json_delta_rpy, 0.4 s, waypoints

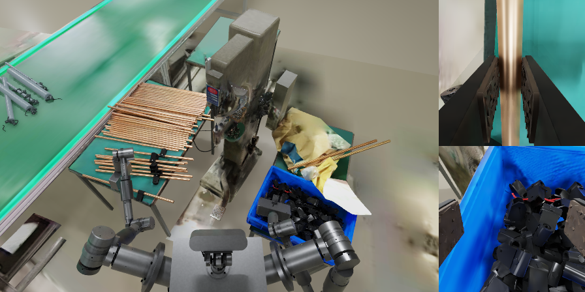R 322 -292 195, 75 -24 -61, -31 -95 0, 71. L 474 539 37, -12 11 -99, 94 -31 -15, 15. Camera -183 10 1389, 57 -2 -82, -2 -100 1

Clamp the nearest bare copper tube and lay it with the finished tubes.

{"right": {"position": {"x": -7.9, "y": -16.4, "z": -3.2}, "rotation": {"roll": 1.0, "pitch": 3.1, "yaw": 0.0}, "grip": 1.00}, "left": {"position": {"x": 10.7, "y": -3.1, "z": -10.9}, "rotation": {"roll": -0.5, "pitch": -0.7, "yaw": -0.1}, "grip": 0.00}}
